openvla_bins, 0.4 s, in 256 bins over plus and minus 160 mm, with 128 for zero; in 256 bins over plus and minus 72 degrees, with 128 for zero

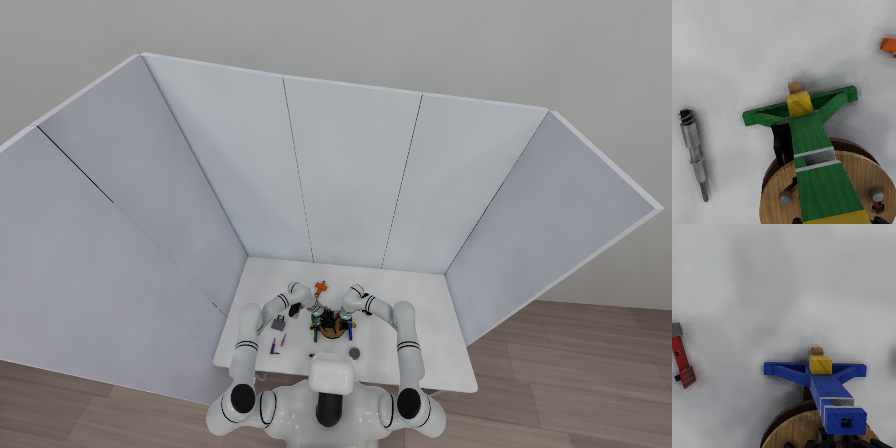R 26 480 1224, -13 64 76, 7 77 -64, 14. L -25 471 1227, 38 64 67, 21 -77 61, 27. Camera 1334, -2 -63 -77

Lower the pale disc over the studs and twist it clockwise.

127 128 128 128 128 128 53 128 128 128 128 128 128 0
